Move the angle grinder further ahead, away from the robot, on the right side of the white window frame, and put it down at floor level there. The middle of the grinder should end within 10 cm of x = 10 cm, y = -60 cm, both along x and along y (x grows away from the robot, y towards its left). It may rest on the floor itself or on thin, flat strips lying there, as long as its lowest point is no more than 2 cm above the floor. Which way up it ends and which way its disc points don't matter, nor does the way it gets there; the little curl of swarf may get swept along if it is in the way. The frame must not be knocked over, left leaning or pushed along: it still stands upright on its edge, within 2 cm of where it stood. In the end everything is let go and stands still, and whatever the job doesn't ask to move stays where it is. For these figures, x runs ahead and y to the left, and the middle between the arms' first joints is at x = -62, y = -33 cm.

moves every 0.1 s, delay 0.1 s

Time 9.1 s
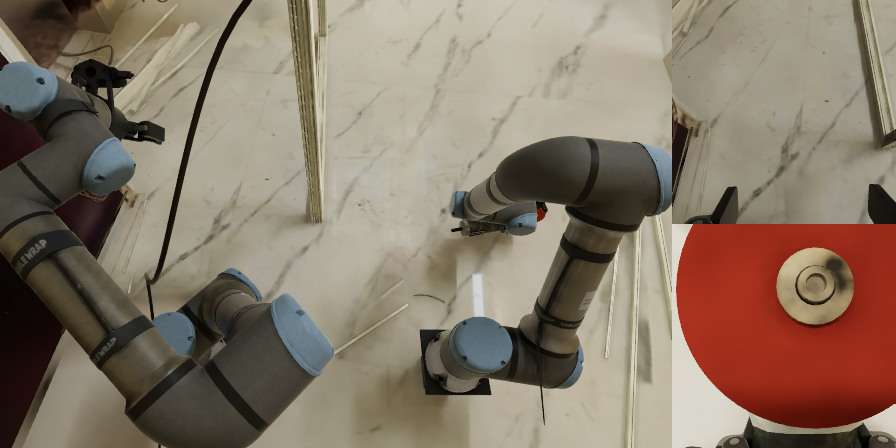C561 R634796411517598504520500402060 L395665388501588547600500498087

R418496577
R417496578
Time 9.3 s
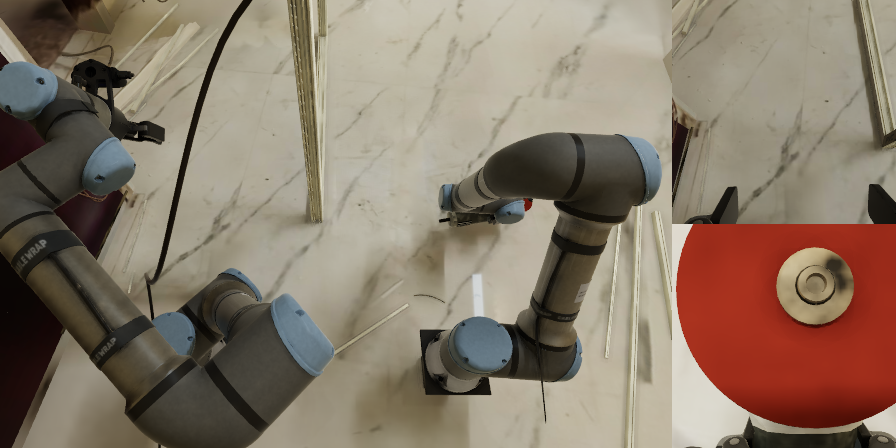C561 R624795420517598504520500402060 L395665388501588547600500498087

R417496578
R417496578
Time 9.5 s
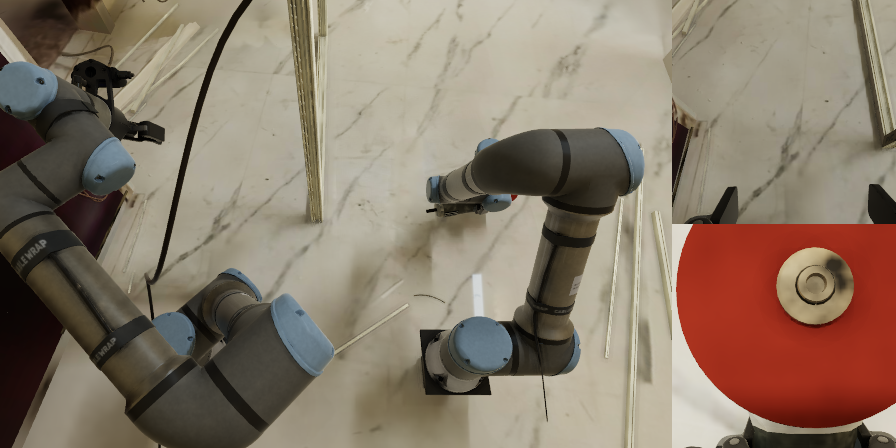C561 R615795430517598504520500402060 L395665388501588547600500498087

R417496578
R417496578
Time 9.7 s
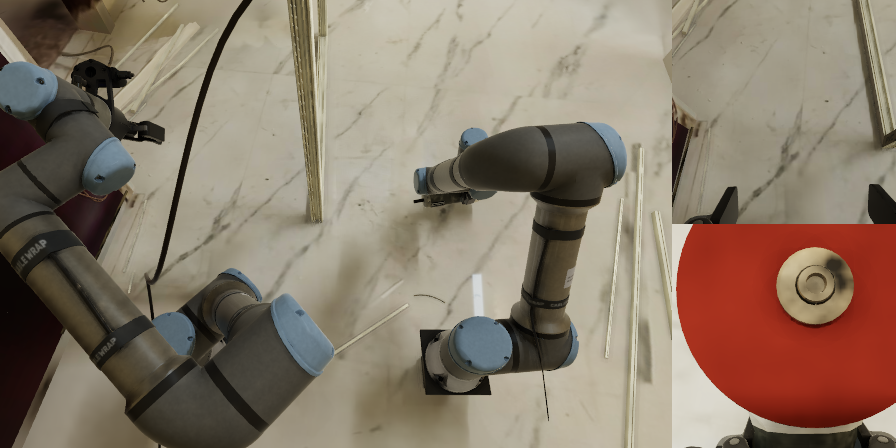C561 R605794439517598504520500402060 L395665388501588547600500498087

R417496578
R420501574
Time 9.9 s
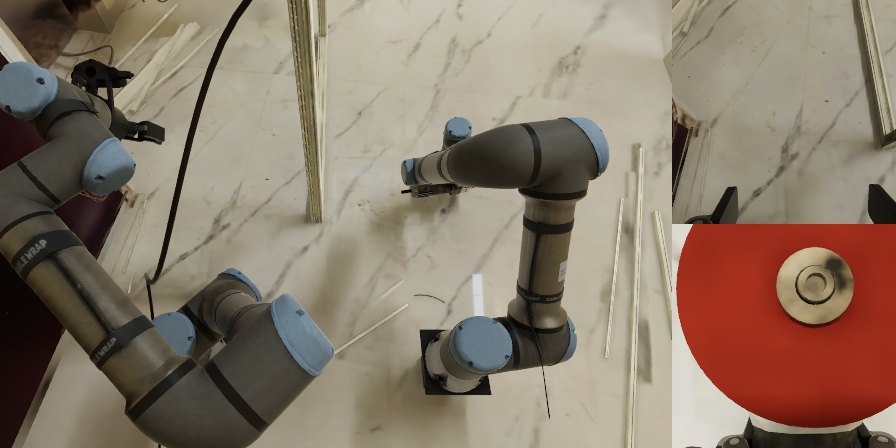C561 R592794450517598504520500402060 L395665388501588547600500498087

R424505571
R433517562
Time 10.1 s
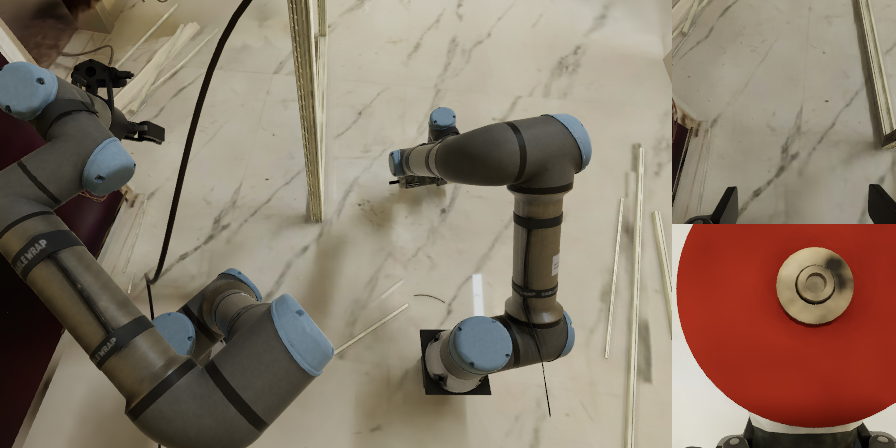C561 R583794459517598504520500402060 L395665388501588547600500498087

R442528554
R456538540
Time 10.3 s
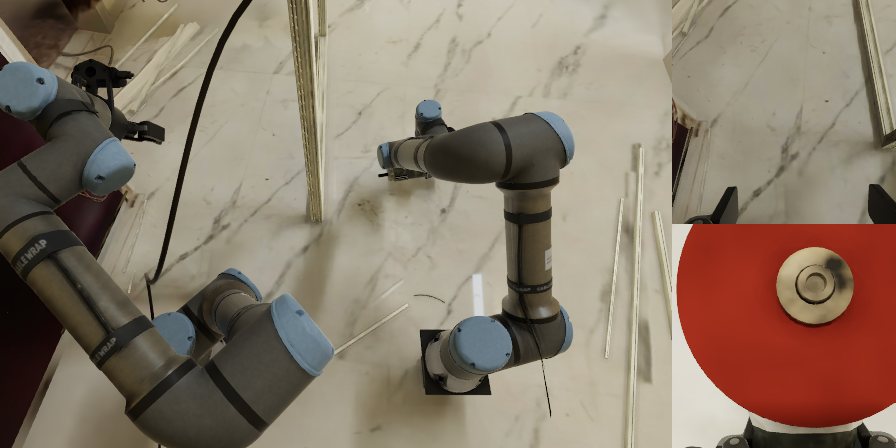C561 R576797466517598504520500402060 L395665388501588547600500498087

R467544529
R479544518
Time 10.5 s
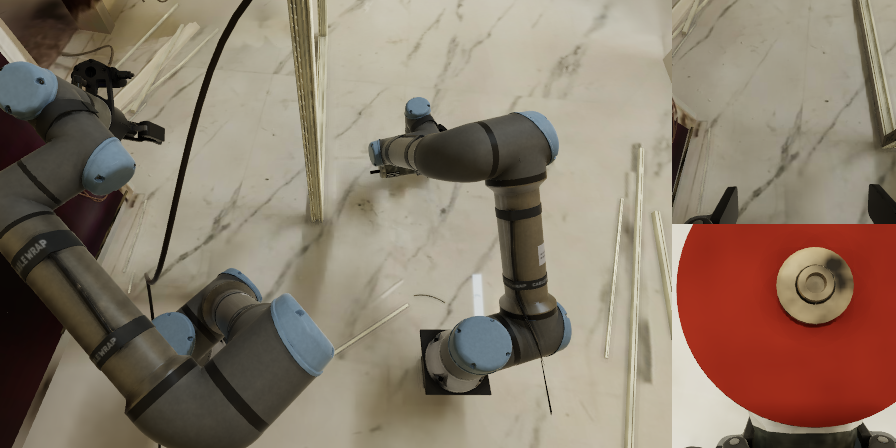C561 R572802469517598503520500402060 L395665388501588547600500498087

R487542510
R492534506
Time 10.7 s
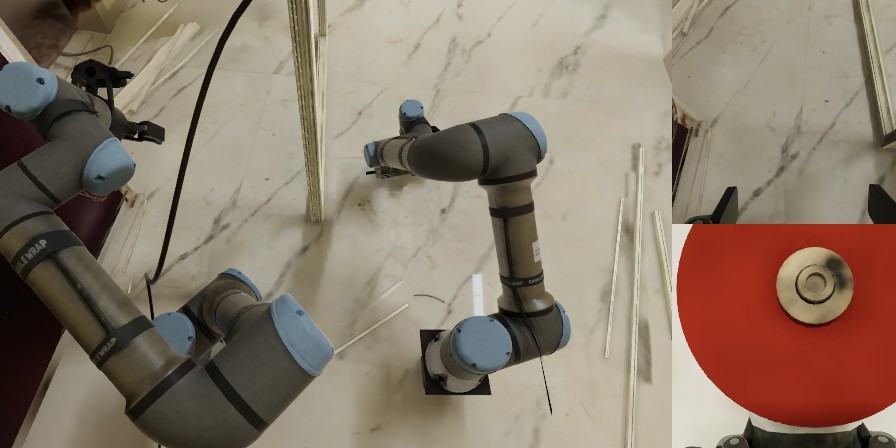C561 R570806471517598503520500402060 L395665388501588547600500498087

R495527503
R497520502
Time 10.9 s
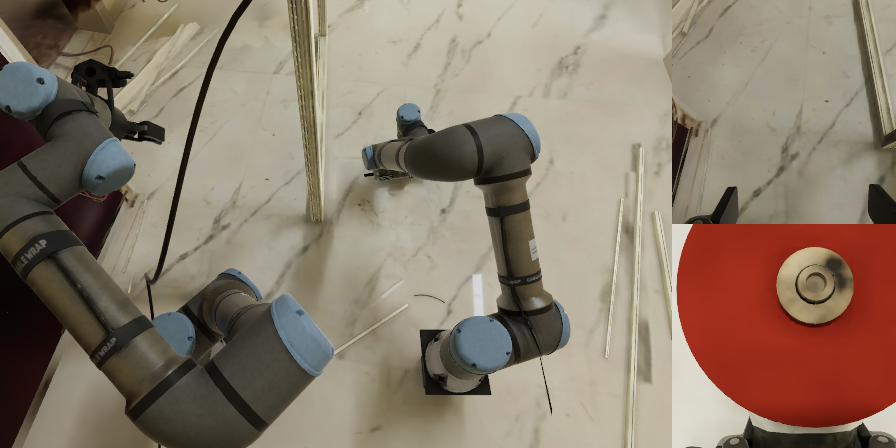C561 R569810471517598503520500402060 L395665388501588547600500498087

R498515501
R498511500
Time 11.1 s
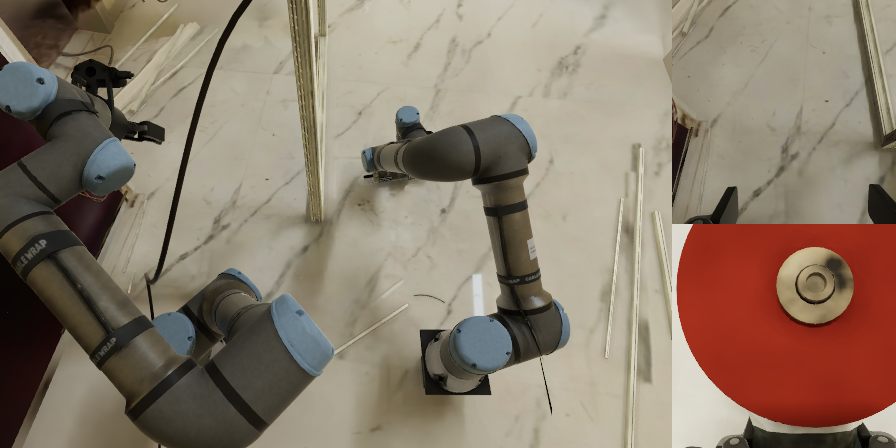C561 R569812471517598503520500402060 L395665388501588547600500498087

R498508500
R498505500
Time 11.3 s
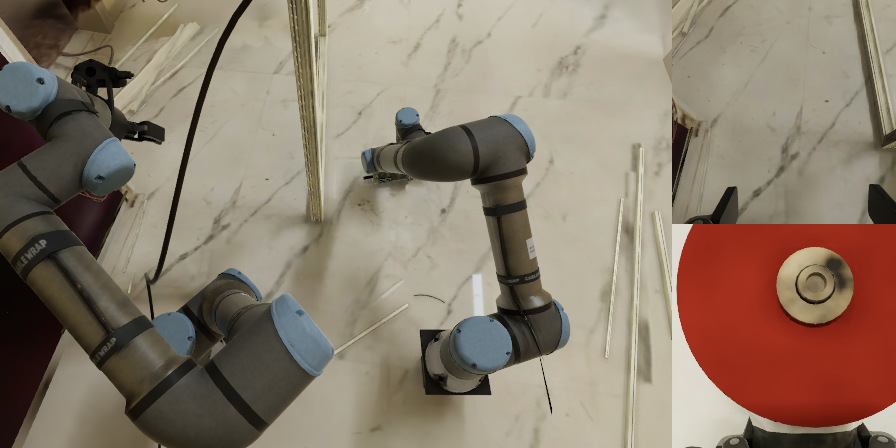C561 R569813471517598503520500402060 L395665388501588547600500498087

R498503500
R498502501
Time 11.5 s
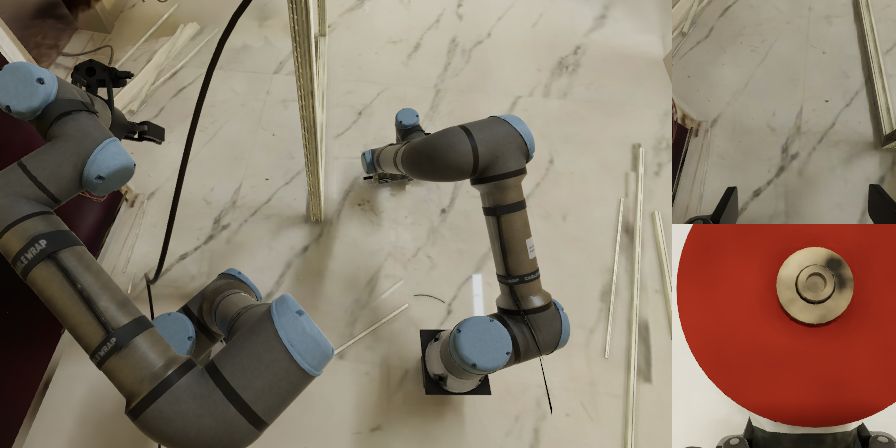C561 R569813471517598503520500402060 L395665388501588547600500498087

R498501501
hold
hold
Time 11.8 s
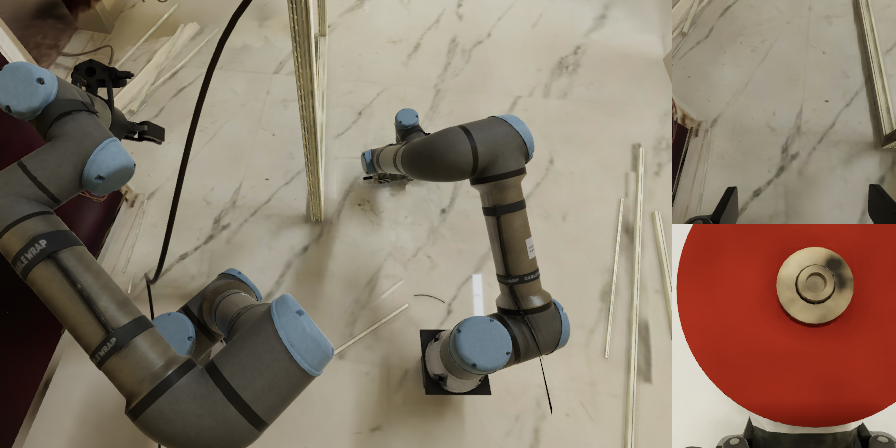C561 R569814472517598503520500402060 L395665388501588547600500498087

hold
hold
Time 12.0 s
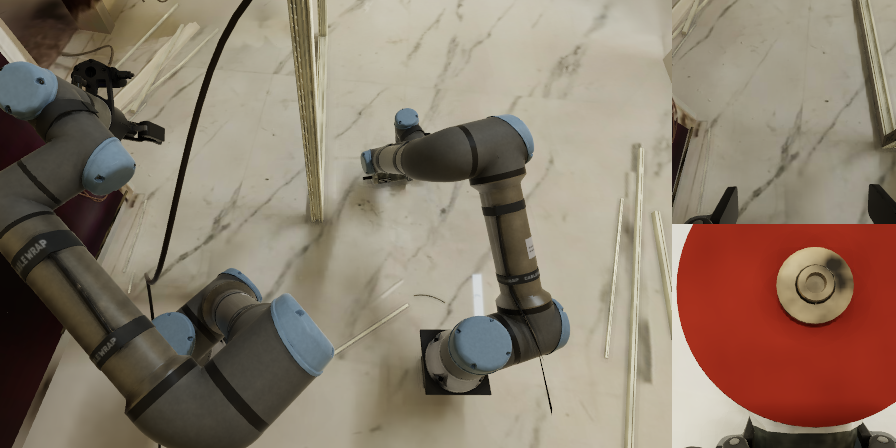C561 R569814472517598503520500402060 L395665388501588547600500498087

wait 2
R501500499500500500528
R501500499500500500528
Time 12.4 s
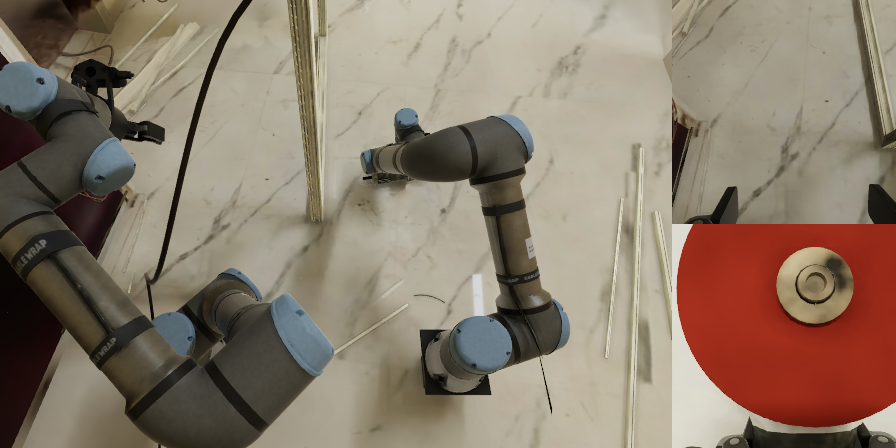C561 R569814472517598503520500402060 L395665388501588547600500498087

R501500500500500500528
R501500500500500500528
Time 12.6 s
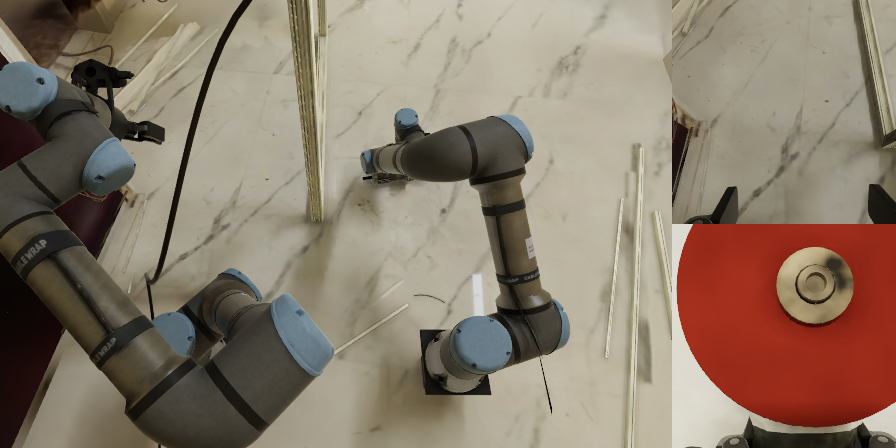C561 R569814472517598503520500402067 L395665388501588547600500498087

R501500499500500500521
R501500499500500500505
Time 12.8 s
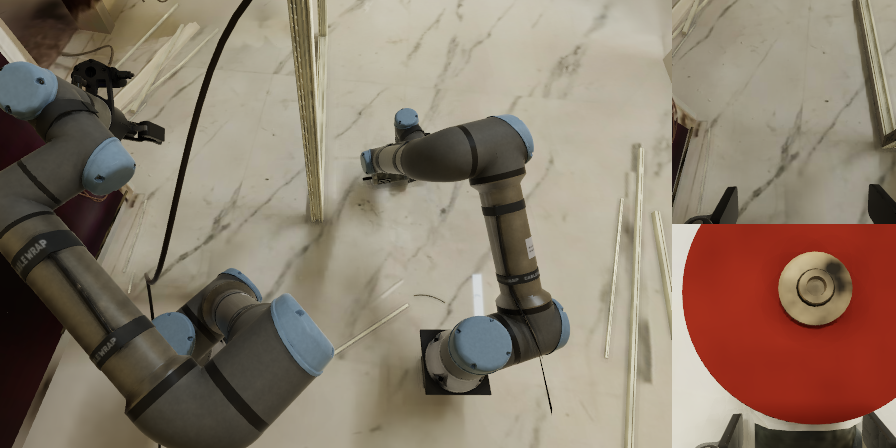C561 R569814472517598503520500402087 L395665388501588547600500498087

hold
hold
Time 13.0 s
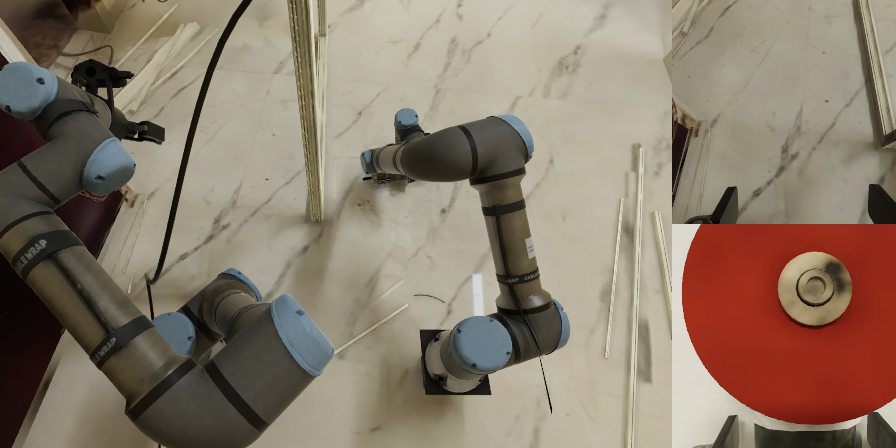C561 R569814471517598503520500402087 L395665388501588547600500498087

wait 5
R499492500
R498485500
R496464500
R495446499
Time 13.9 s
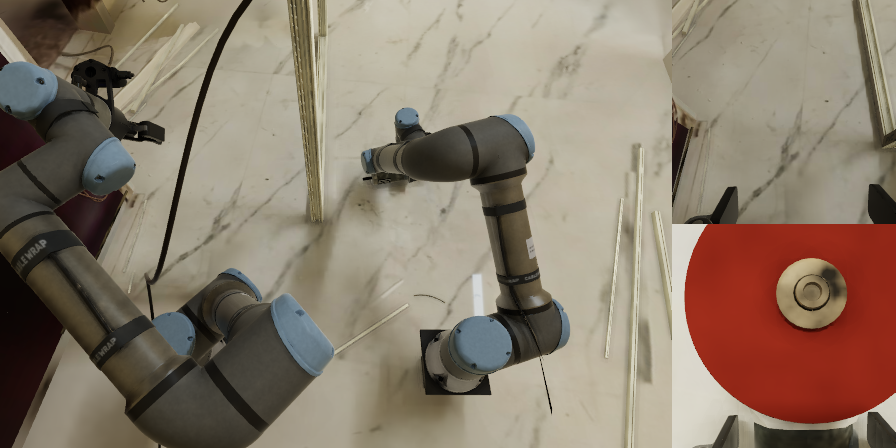C561 R569811472517598504520500402087 L395665388501588547600500498087

R492425498
R491409498
